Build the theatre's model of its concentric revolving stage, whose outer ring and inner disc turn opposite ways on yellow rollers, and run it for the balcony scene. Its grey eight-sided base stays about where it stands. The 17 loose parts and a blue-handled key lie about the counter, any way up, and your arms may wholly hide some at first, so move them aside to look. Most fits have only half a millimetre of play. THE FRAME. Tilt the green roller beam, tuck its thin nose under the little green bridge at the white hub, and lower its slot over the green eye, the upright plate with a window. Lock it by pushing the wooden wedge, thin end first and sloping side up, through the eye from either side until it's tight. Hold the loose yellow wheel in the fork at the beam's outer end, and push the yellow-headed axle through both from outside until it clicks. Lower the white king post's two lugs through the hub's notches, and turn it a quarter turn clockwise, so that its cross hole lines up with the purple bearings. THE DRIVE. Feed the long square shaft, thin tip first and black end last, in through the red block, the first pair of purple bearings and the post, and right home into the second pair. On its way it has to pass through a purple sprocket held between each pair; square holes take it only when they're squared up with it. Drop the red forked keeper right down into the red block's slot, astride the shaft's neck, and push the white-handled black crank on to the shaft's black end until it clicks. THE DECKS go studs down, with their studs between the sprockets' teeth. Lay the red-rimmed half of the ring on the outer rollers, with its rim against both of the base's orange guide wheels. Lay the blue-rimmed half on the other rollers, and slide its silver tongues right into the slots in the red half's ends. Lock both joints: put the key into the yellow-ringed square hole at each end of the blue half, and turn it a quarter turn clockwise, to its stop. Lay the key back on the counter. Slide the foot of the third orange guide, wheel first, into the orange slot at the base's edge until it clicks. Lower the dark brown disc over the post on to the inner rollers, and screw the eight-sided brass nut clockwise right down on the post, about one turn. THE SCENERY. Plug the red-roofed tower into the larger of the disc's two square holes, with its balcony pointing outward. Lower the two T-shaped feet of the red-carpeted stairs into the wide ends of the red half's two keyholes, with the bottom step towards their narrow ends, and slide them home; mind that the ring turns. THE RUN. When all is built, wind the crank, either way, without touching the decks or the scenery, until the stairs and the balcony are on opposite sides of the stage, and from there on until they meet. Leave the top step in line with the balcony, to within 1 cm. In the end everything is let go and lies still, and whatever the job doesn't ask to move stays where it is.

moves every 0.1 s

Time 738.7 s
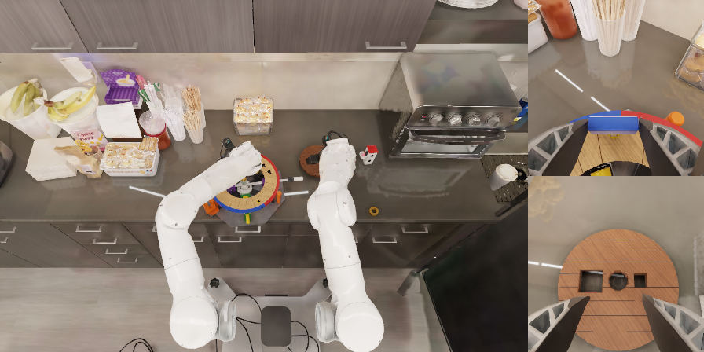C559 R562793443493587549599500514052e547703341 L461779439460574555580499559046e438712343

hold
hold
L501500501501508500490
L501500501501516500490
L499500499500518501490
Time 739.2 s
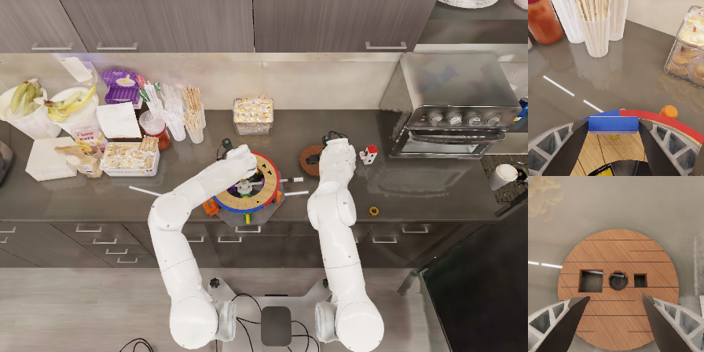C559 R562793443493587549599500514052e547703341 L462779440469573561589499546046e433711341

L499500499499518501490
L499500499499518500490
L499500499500517500490
L500500499500517500490
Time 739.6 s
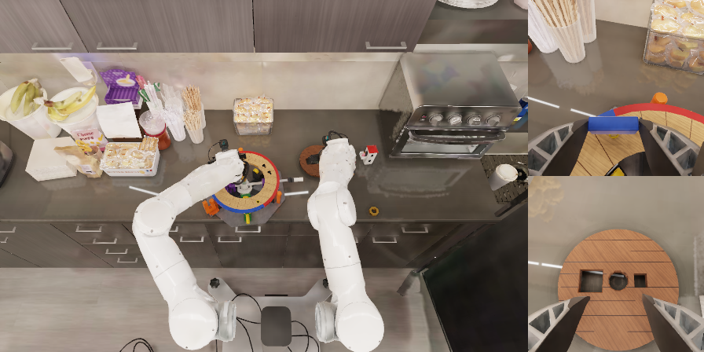C559 R562793443493587549599500514052e547703341 L463779440486573567598499521046e423710336

L500500499500518500490e478505488
L499500499500518500490e479506488
L500500499500517500490
L500500499500517500490
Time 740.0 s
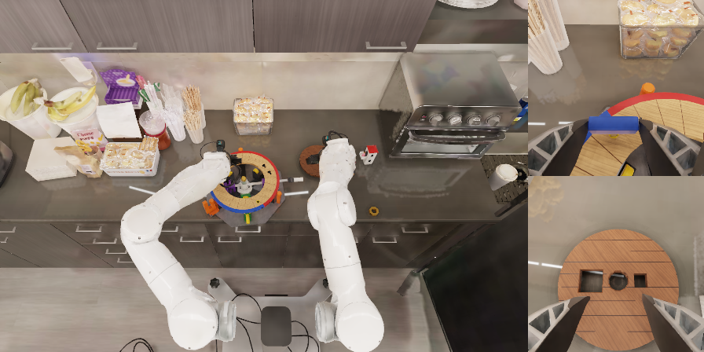C559 R562793443493587549599500514052e547703341 L463779440505573568600500493046e416711332

L500500499500518500490
L499500499499518500490
L498500499499517500490
L498500499500517500490
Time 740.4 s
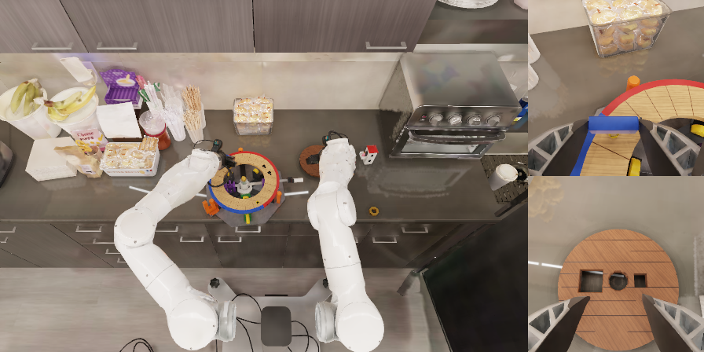C559 R562793443493587549599500514052e547703341 L464780440521573565595500469046e413711329

L498500499500517500490e495506497
L498500500500517500490e498506500
L499500500500517500490
L499500500500517500490
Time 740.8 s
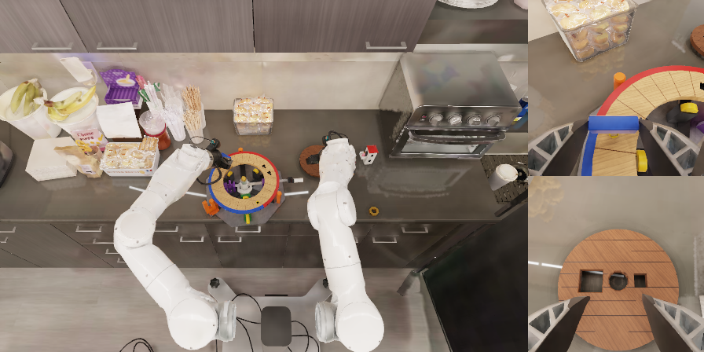C559 R562793443493587549599500514052e547703341 L464779439540573555581500442046e413713330

L498500500500517500490
L498500500499517500490
L499501501499517500490
L499501501500517500490
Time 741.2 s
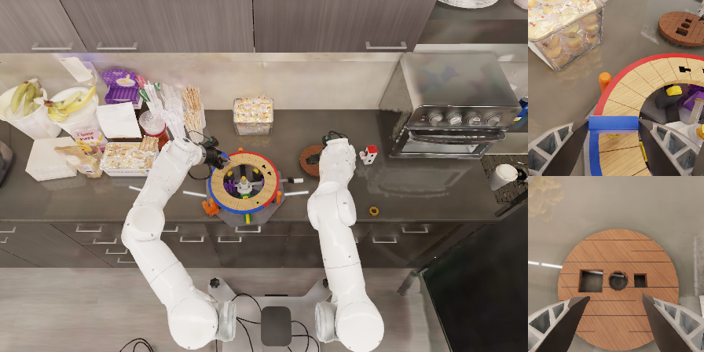C559 R562793443493587549599500514052e547703341 L465779439553573542563499422046e418714334

L498500500500517501490
L498500500500514501490
L498500501500511500490
L498501501500508500490
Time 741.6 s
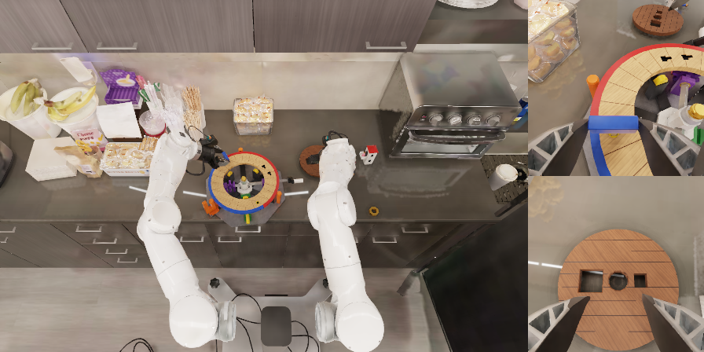C559 R562793443493587549599500514052e547703341 L465779438561573531545500411046e427718340

L498501501500507500490
L497500501500503500490
L500500500
L500500500500500500490
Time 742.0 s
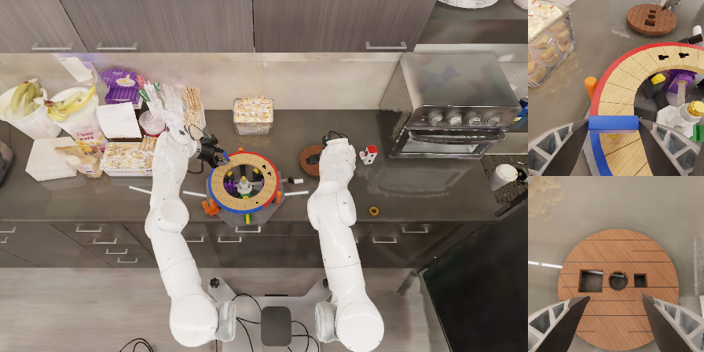C559 R562793443493587549599500514052e547703341 L465779438562573528541500409046e431720342

hold
hold
hold
hold
hold
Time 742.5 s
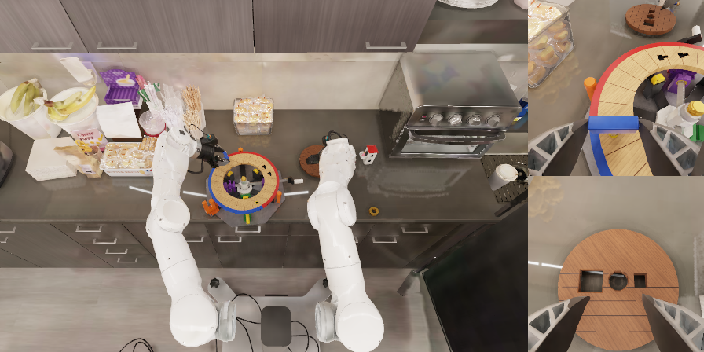C559 R562793443493587549599500514052e547703341 L465779438562573528541500409046e430720342

L499500500500492500490
L499500501500483500490
L502500497500490500490
L503500497
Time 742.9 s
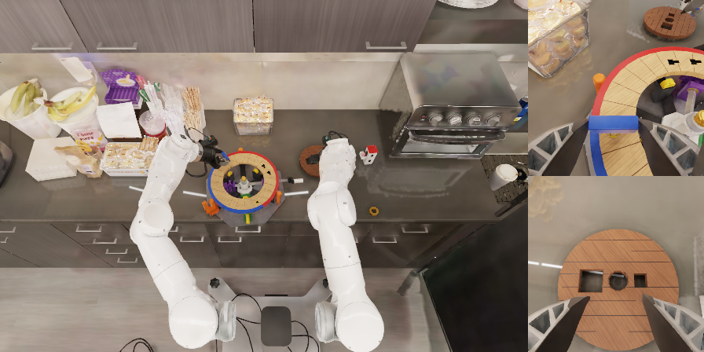C559 R562793443493587549599500514052e547703341 L464780439557573537554500416046e422715337

L502500500
L502500500
L502500500
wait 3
R500510505
R500517510
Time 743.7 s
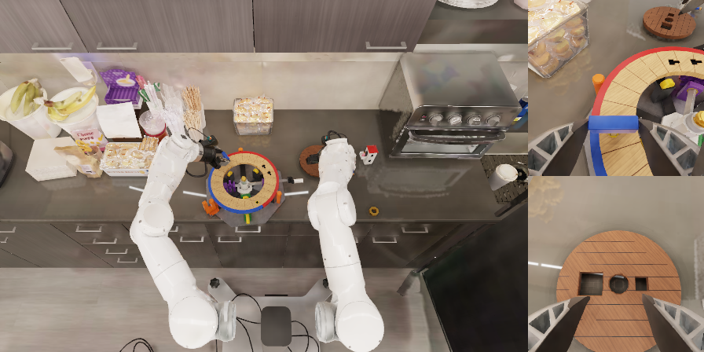C559 R561795445493587549599500514052e548705342 L465780439557573537554500416046e422715337

R501518508
R500513508e496522505
R499511507e493522504
R501510505
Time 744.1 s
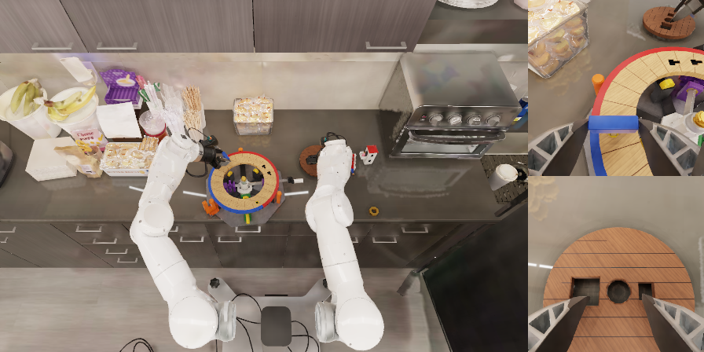C559 R561801448492587549599501514052e548713344 L465780439557573537554500416046e422715337

R501508504
R501506503
R502505503
R501505503
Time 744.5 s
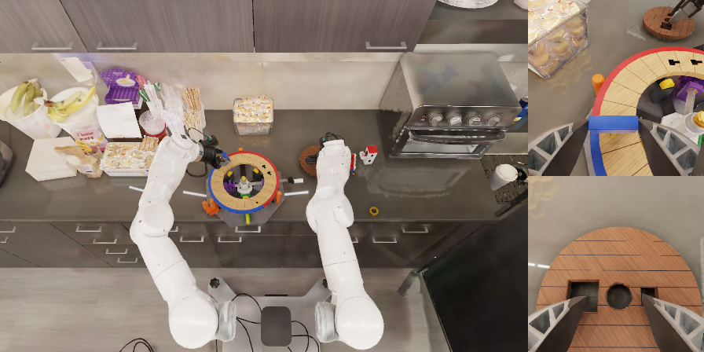C559 R561803449493587549599500514052e549717345 L465780439557573537554500416046e422715337

R501507503e500512501
R501507502e499512501
R501507499
R501506497
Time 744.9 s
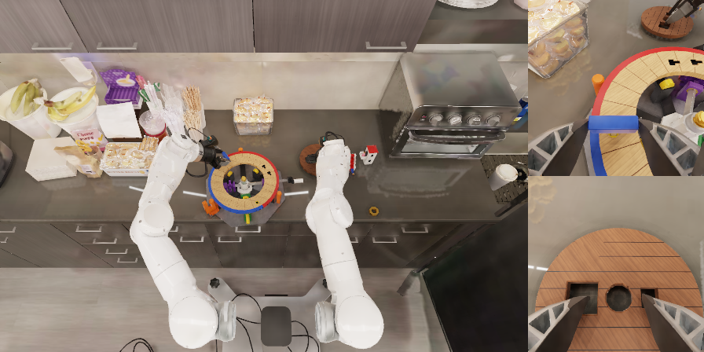C559 R561803451493586550599500514052e549719345 L465780439557573537554500416046e422715337

R501506496
R501506496
R501506496
R501506496
R501506496
R501506496
R501506496499500500460
R501506496499500500460
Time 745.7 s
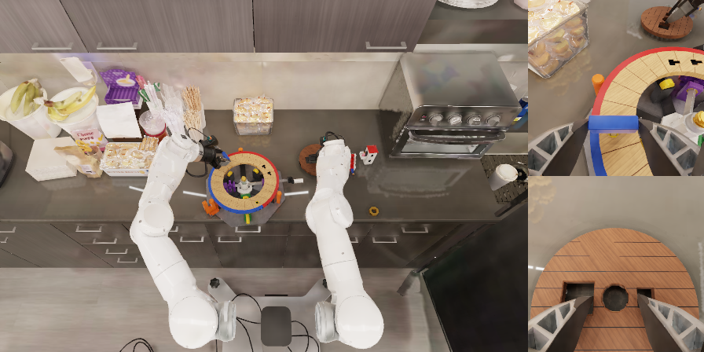C559 R561803451493586551599500514043e549719345 L465780439557573537554500416046e422715337

R499506496498500501460
R499506496498500501460
R500506496499500500460
R500506497
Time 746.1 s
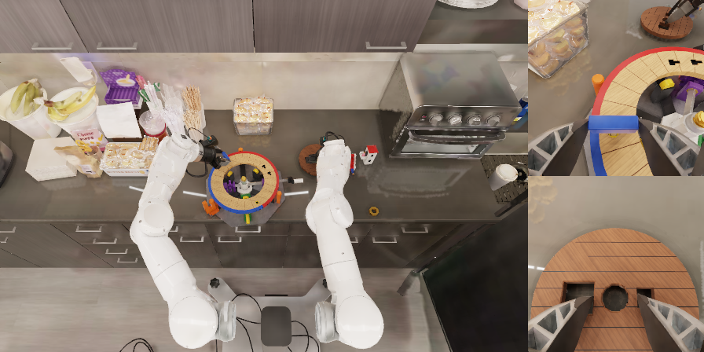C559 R561803451492586551599500515043e549719345 L465780439557573537554500416046e422715337

R500506496
R500506496
R500506496
R500506496
R500491496 L500498500
R499476496 L499496501
R500478500500500500461 L499496501
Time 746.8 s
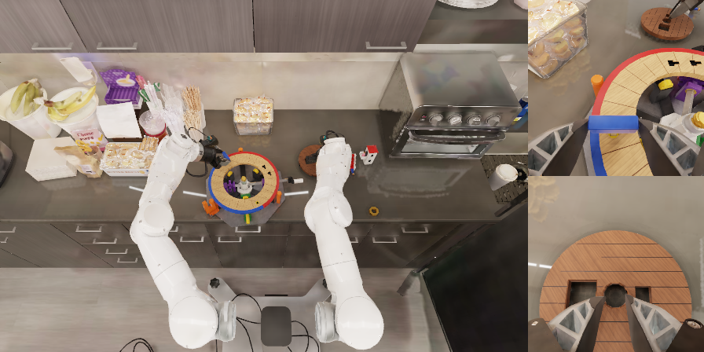C559 R561799449492587549599501514010e547716344 L465779438558573536554500416046e422715337

R493476501501500500481 L499491501
R486473497 L499486501
R500500500500500500500 L500500500
R500500500 L500500500
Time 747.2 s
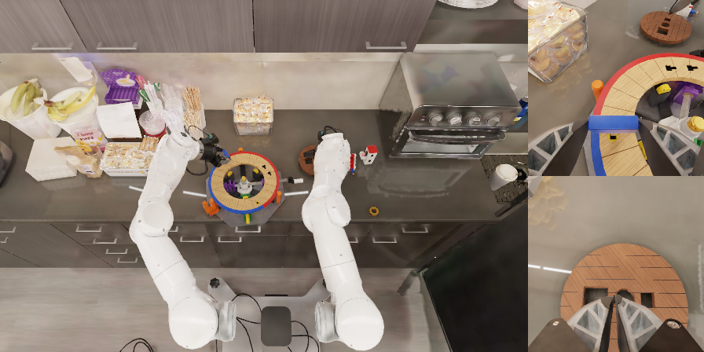C559 R558793450492586550599501515000e545712343 L466776439558573537553500416046e422714337

R502498497
R496488504 L498496501
R499498501 L497499501
L497499502
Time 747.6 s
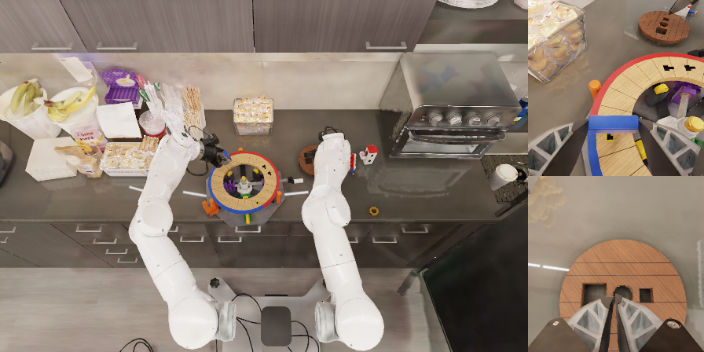C559 R559793448493587548599501514000e545712343 L466777438558573536553500415046e422713337

R500498501 L497499502
R500498501 L498499501
R500498501 L498499501
L498499501
hold
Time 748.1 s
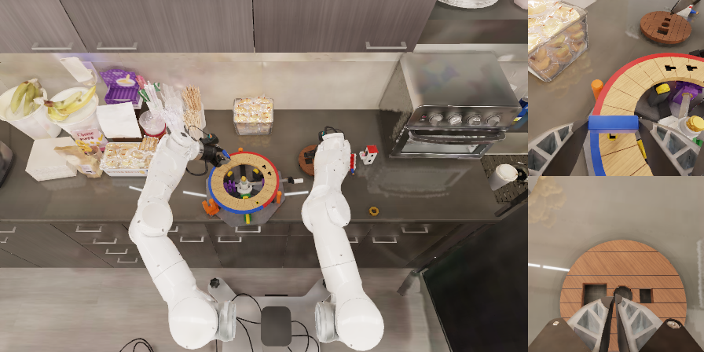C559 R558793448493587548599501514000e545712343 L466776438557573537554500416046e422713336

hold
hold
R506508496501500500540 L498489499502502502490
R511516492502500499540 L496479499504504503490
R508514492500500500540 L493484498507506506490
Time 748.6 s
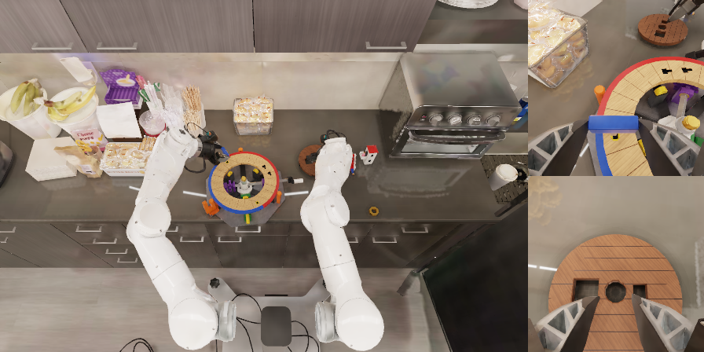C559 R561796447493586550599500514038e544712343 L464771438556573538550506414046e421711335

R501505496499500500525 L490497496510508509490
R501501499500500500511 L490502494511509510490
L490502494511510510490
L490502494511510510490
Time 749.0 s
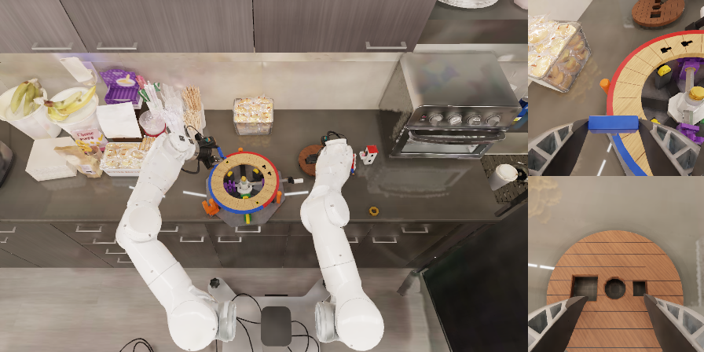C559 R561797447492586550599500514055e544712343 L459770437551574543536528411046e416707331

L490502494510509510490
L491501494510510511490
L491501495510510511490
L490502494510509511490e488499489
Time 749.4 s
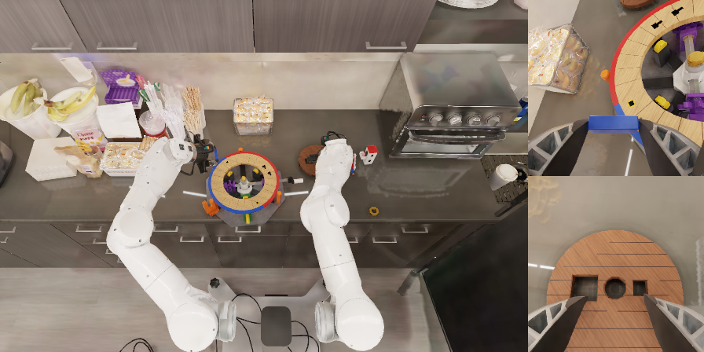C559 R561797447492586550599500514055e544712343 L455771435545575548517546413046e412704326

L489502494510509511490e488500488
L491500494510510511490
L490500494510510512490
L489502494509510512490
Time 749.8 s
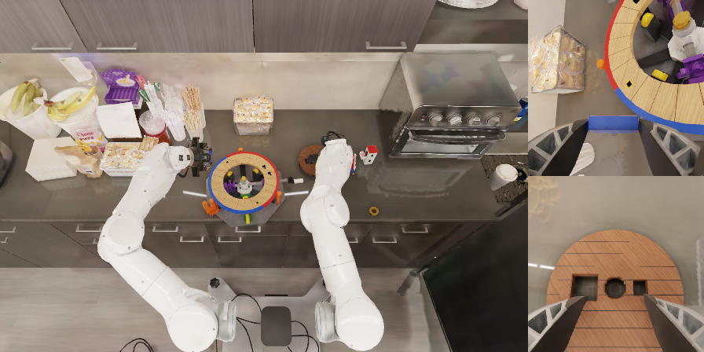C559 R561797446492586550599500514055e544712343 L450771433539575554495560420046e408703321

L489501494508510512490
L488501494508510512490
L488501494509510513490
L488503494508509513490
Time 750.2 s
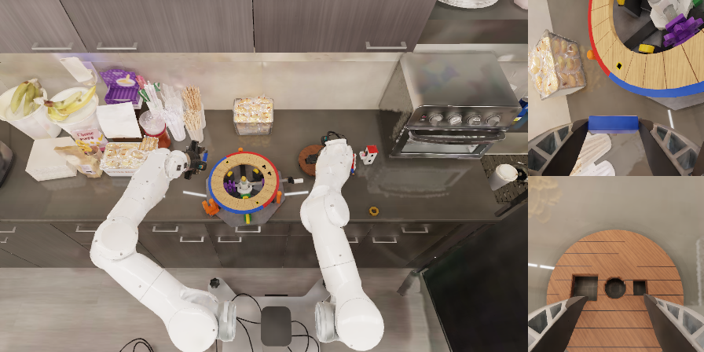C559 R561797446492586550599500514055e544712343 L444771431533574559472567431046e405702317

L489503493508509512490
L488503493507510513490e490504489
L488504493507510514490
L490503495507509513490
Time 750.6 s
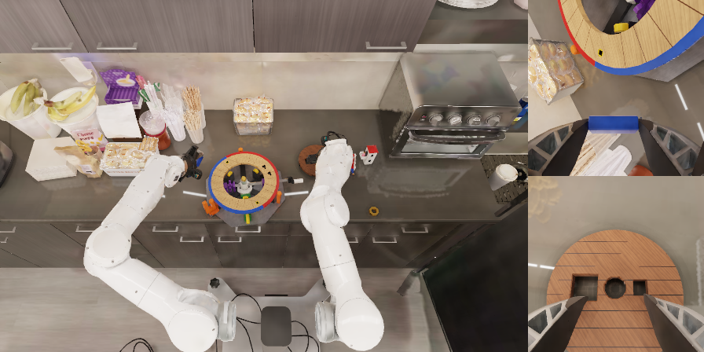C559 R561797446492586550599500514055e544712343 L438771429526573563449566445046e401702313

L490505494506509513490
L489506494506510514490
L489508493506510514490
L489510493506509514490
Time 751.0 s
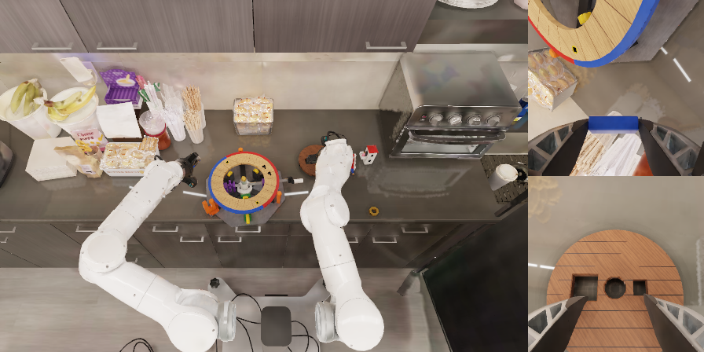C559 R561797446492586550599500514055e544712343 L433774427520571567429558460046e399702309

L489511494506509514490
L490513495505509514490
L490514494505508514490
L490516494505508514490e495507495
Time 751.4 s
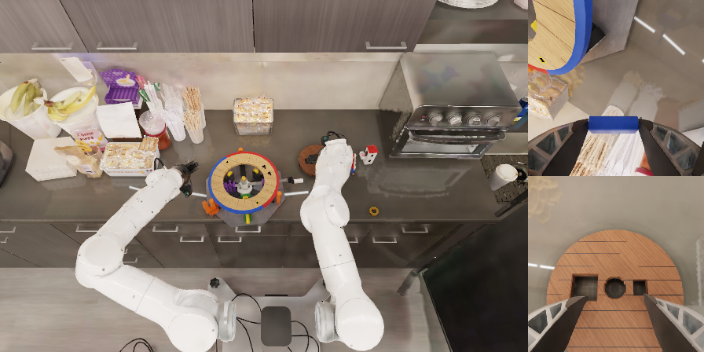C559 R561797446492586550599500514055e544712343 L428779425513569571413543475046e398703307

L491518494504509514490
L491522495503509515490
L490525495504508516490
L491529494503508515490
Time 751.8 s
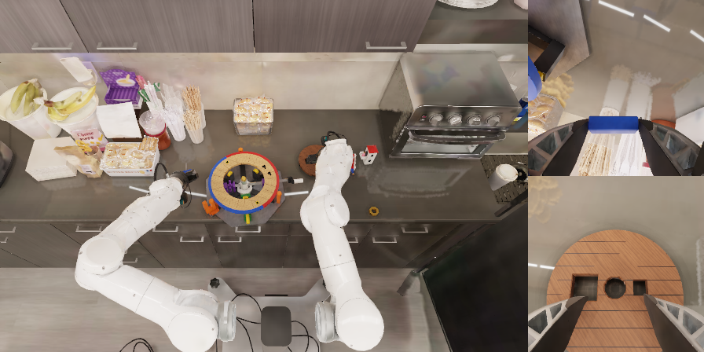C559 R561797446492586550599500514055e544712343 L423787424507566575403523488046e397705307

L494528493501507512490
L495523495501505510490e500508504
L498513497501503505490e499507502
L498510498501502503490
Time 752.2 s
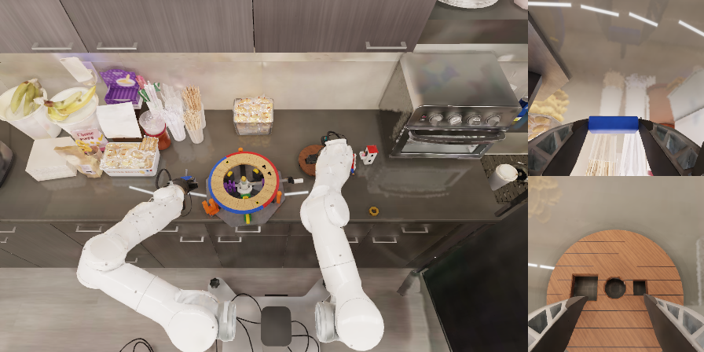C559 R561797446492586550599500514055e544712343 L421794422504565576401511495046e397708309

L497511499501503505490
L497514497500503505490
L498510498500502504490
L498509498500501503490
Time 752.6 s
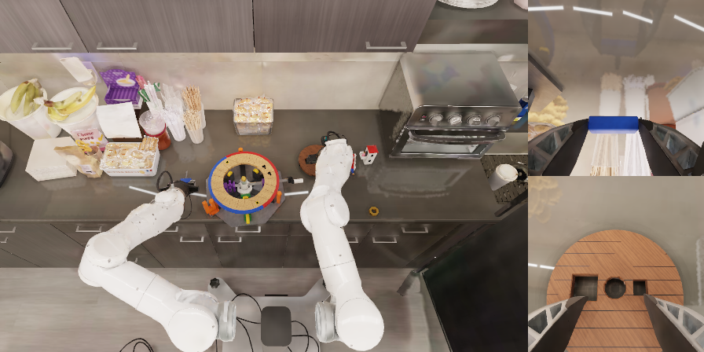C559 R561797446492586550599500514055e544712343 L420798422502564577400505498046e398708310

L497508499500501503490
L497509498500502503490
L498508499501502503490
L498507498500501503490
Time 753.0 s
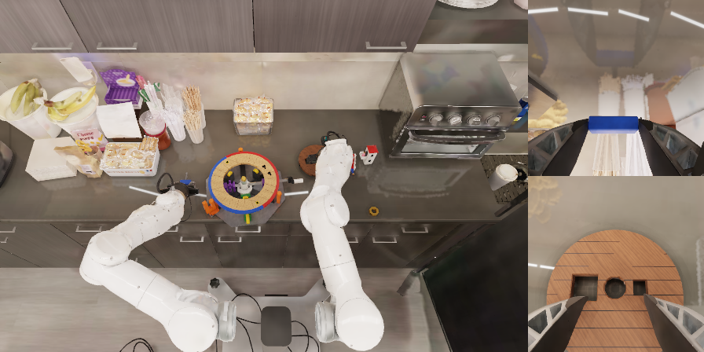C559 R561797446492586550599500514055e544712343 L419801422501564577400501500046e398709311

L499504498
L500502499
L501502499
L501502499
L500502499
L500502499
hold
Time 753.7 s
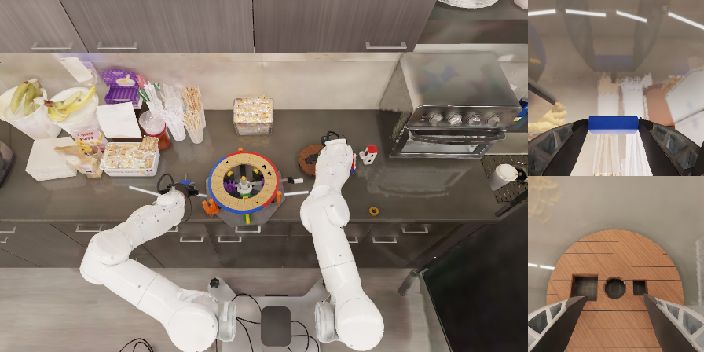C559 R561797446492586550599500514055e544712343 L419801421500564577400500501046e399709312

hold
L500503499499500500490
L500506499497500500490
L500506499497500500490
L500505500498500500490
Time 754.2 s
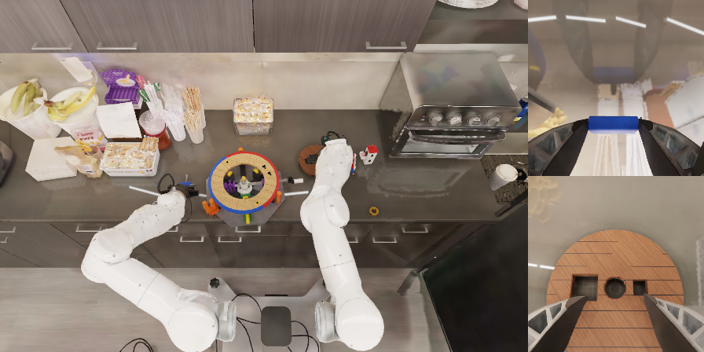C559 R561797446492586550599500514055e544712343 L419804421500566575400500501046e399709313

L501506499497500499490
L500504500
L500504501498500500490
L501506500
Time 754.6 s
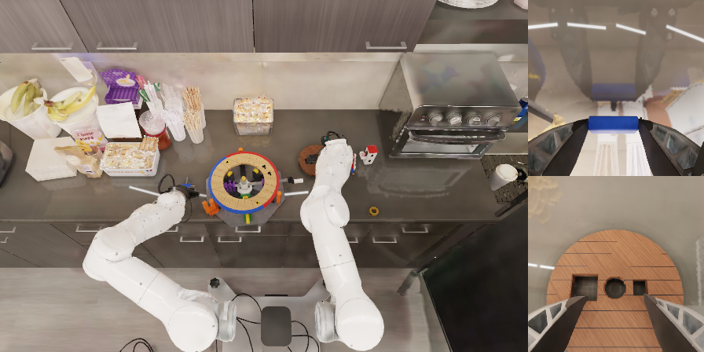C559 R561797446492586550599500514055e544712343 L419807420500569572400500501046e400709314

L501502501
L500502501499500499490
L500503501
L500504501
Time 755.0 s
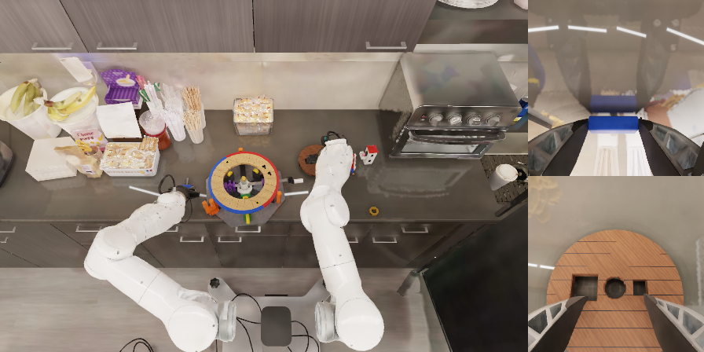C559 R561797446492586550599500514055e544712343 L419808420501570571400500501046e400709315

L501503501
L500500500
L500500500
hold
hold
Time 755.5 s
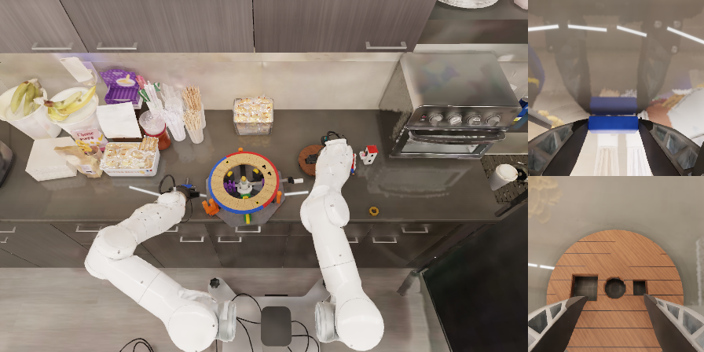C559 R561797446492586550599500514055e544712343 L419809420501570572400500501046e400710315

L500500500500500500514
L500500500500500500510
L500500500500500500508
hold
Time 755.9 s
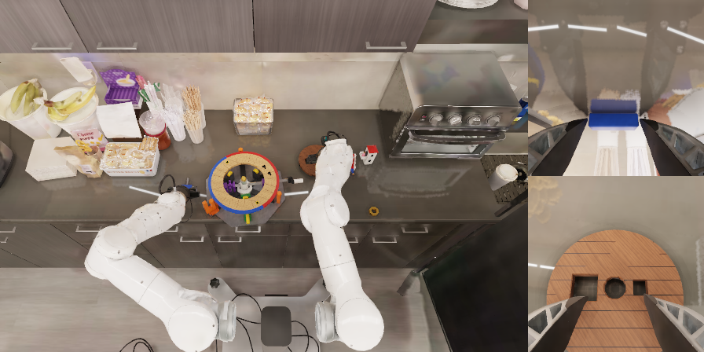C559 R561797446492586550599500514055e544712343 L419809420501570572400500501055e400710315

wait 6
R500503502
R499505503
R500507503
R500507503499501500500
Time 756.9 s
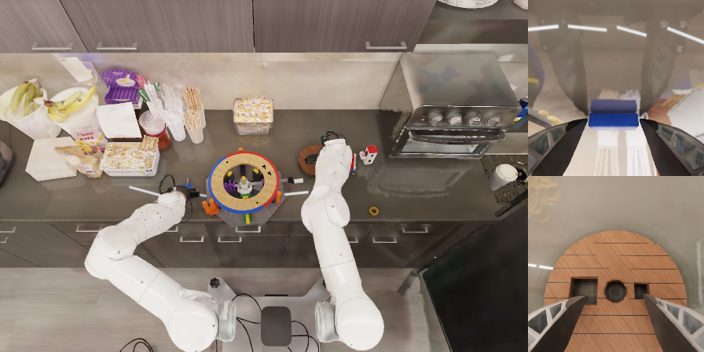C559 R561799448493586550599500514055e545713344 L419809420501570572400500501055e400710315

R500506502
R499506502
R500507502
R499508502
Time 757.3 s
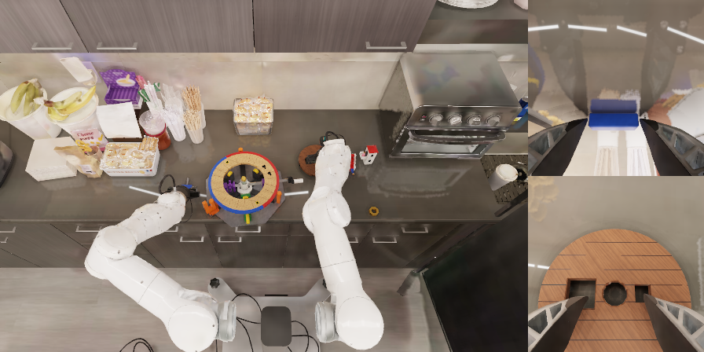C559 R561801449493587550599500514055e546716344 L419809420501570572400500501055e400710315

R499507502
R499507503
R500507503
R500505502
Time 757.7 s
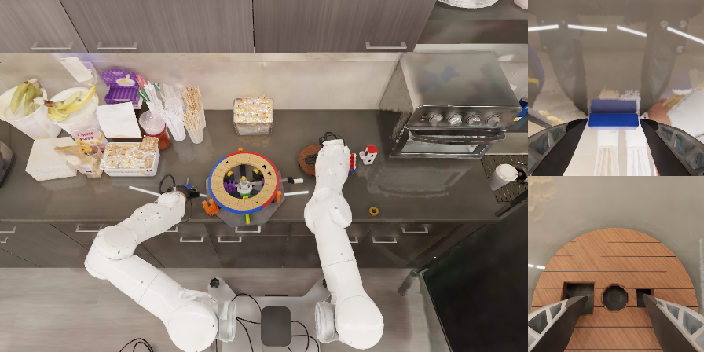C559 R561803450493587550599500514055e548719345 L419809420501570572400500501055e400710315

R500504502
R499505502
R499505501
R500503500
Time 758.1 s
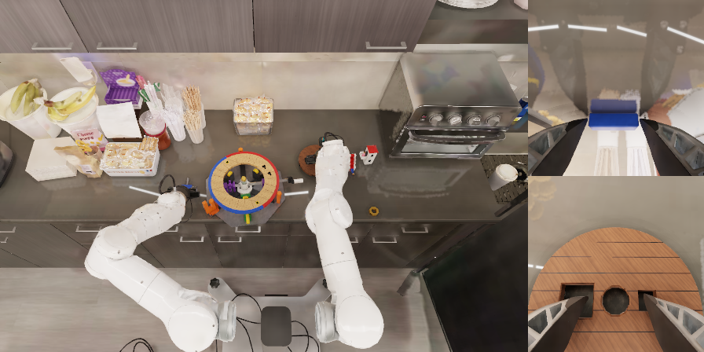C559 R561804451493587550599500514055e549720345 L419809420501570572400500501055e400710315

hold
hold
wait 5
R500500499500500499460
R500501499500500499460
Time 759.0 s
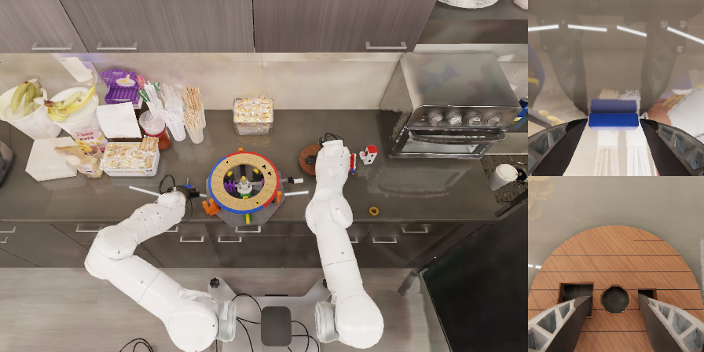C559 R561805450493587549599500514044e549720345 L419809420501570572400500501055e400710315

R499501499500500500460
R500500500500500500460
R500500500500499500460
hold
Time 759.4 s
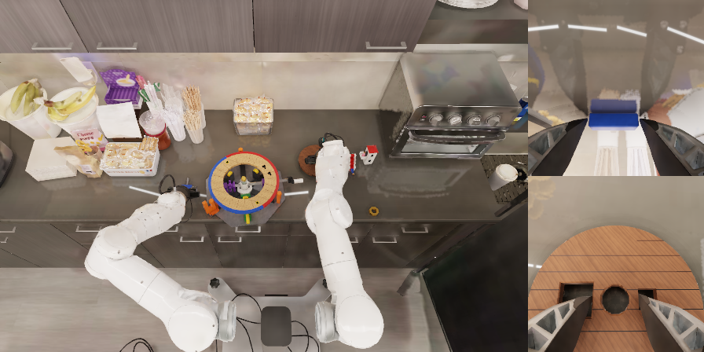C559 R561805450493587549599500514044e549720345 L419809420501570572400500501055e400710315

hold
hold
R500485500 L500490489500500500523
R500470499 L500479478500500500523
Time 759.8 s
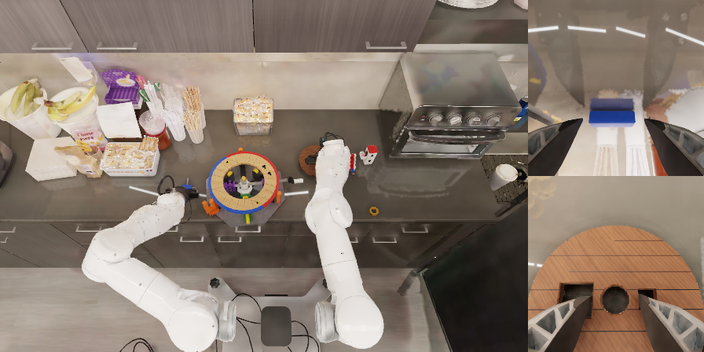C559 R561804450493587549599500514044e548719345 L418807418501570571400500501065e399709313

R491462500 L501479481500498496513
R484465498 L502484486500496492500
R485477498 L500490492500497494500
R481481498 L499493496499496493500
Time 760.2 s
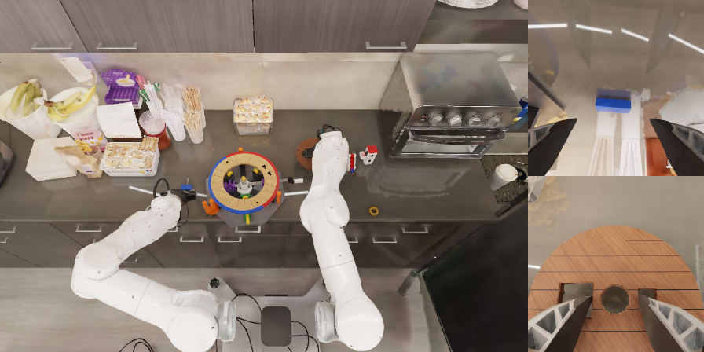C559 R556790449493587549599500514044e543710342 L418800412503571571400509496077e394709303

R474481495 L499494497499495491500
R469476495 L499492498500495491500
R469477494 L499492498500494490500
R469479494 L499491499499494489500
